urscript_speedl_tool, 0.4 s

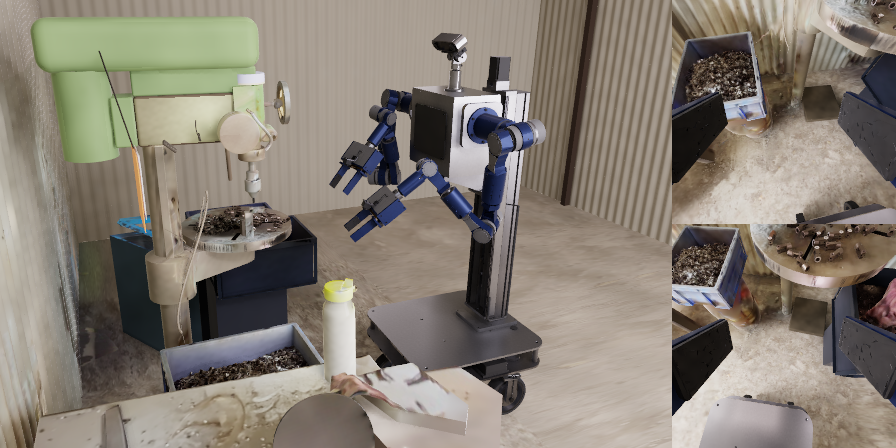R 15 595 2014, -59 74 -33, -50 -1 87, 86. L 51 650 1716, -77 62 -15, -18 0 98, 86. Base. Camera 702, 0 34 94, 100 0 0

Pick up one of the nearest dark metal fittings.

speedl(in_tool([0.000, 0.000, 0.000, 0.00, 0.00, 0.00]), a=5) # right
rq_move(0) # right
speedl(in_tool([0.000, 0.000, 0.000, 0.00, 0.00, 0.00]), a=5) # left
rq_move(0) # left
set_base([0.047, -0.019, 0.000])
